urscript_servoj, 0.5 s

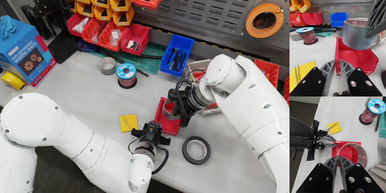R joints -148 71 138 -63 66 18 71, 510 -44 140, -3 37 -93, 100 9 0, 3. L joints -23 -79 41 -121 -132 -41 75, 489 20 57, 86 3 -50, 3 -100 0, 8. Camera 193 -34 772, 48 16 -86, 32 -95 0
servoj([-2.5755, 1.2341, 2.4112, -1.1012, 1.1585, 0.3077, 1.2460]) # right
rq_move(247) # right
servoj([-0.4013, -1.3709, 0.7232, -2.1113, -2.2995, -0.7085, 1.3171]) # left
rq_move(230) # left

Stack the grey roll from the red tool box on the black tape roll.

servoj([-2.2878, 0.8351, 2.3085, -1.6665, 1.2061, 0.6573, 0.9901]) # right
rq_move(255) # right
servoj([-0.5615, -1.2985, 0.6642, -2.2076, -2.4236, -0.6395, 1.3034]) # left
rq_move(175) # left
